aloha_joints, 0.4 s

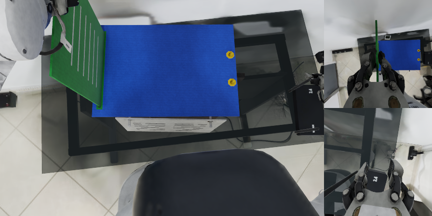R joints 119 33 -104 -46 -45 -35 33, 465 -632 71, 59 4 -80, 14 -99 6, 59. L joints -75 -54 34 -90 -41 35 -63, 501 176 652, 67 -6 -74, -11 -99 -2, 4. Camera 185 28 1056, 20 -2 -98, -11 -99 0
[-1.309, -0.940, 0.598, -1.563, -0.716, 0.614, -1.097, 0.03, 2.084, 0.577, -1.810, -0.797, -0.793, -0.606, 0.582, 0.49]

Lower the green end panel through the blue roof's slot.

[-1.263, -0.947, 0.608, -1.565, -0.724, 0.618, -1.071, 0.00, 2.084, 0.577, -1.810, -0.797, -0.793, -0.606, 0.582, 0.50]
